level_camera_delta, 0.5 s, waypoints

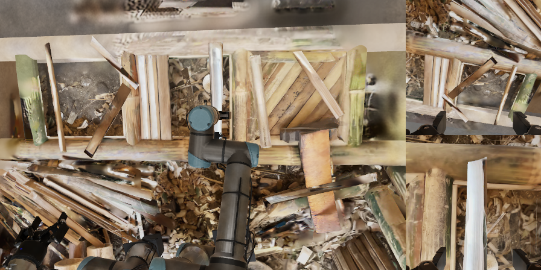R -148 1211 -45, -1 100 0, -100 -1 -1, 87. L -614 850 -353, -10 87 47, -98 0 -21, 87. Camera 1446, -15 98 -10, 99 15 0

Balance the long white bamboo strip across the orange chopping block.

R501589563500500500501
